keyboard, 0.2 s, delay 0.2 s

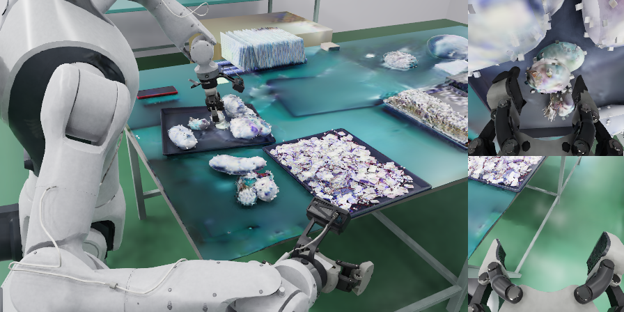R 201 566 562, 62 34 70, 75 0 -66, 121. L -64 647 1347, 17 99 0, 5 -1 -100, 68. Camera 690, 0 52 85, 100 0 0

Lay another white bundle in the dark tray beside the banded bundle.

L> r14 z4
